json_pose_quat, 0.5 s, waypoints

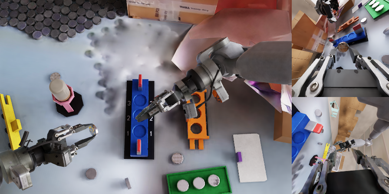R 351 13 195, -37 93 -10, -40 -6 91, 53. L 354 157 144, 33 -82 -47, -75 8 -66, 39. Camera 118 44 1002, 34 -7 -94, -20 -98 0
{"right": {"position": [0.351, 0.013, 0.195], "rotation": [0.011, -0.283, 0.684, 0.672], "gripper": 0.053}, "left": {"position": [0.354, 0.157, 0.144], "rotation": [0.088, 0.450, -0.730, 0.508], "gripper": 0.039}}

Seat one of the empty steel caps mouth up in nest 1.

{"right": {"position": [0.354, 0.015, 0.194], "rotation": [0.013, -0.280, 0.680, 0.678], "gripper": 0.054}, "left": {"position": [0.331, 0.077, 0.186], "rotation": [0.126, 0.367, -0.589, 0.709], "gripper": 0.000}}
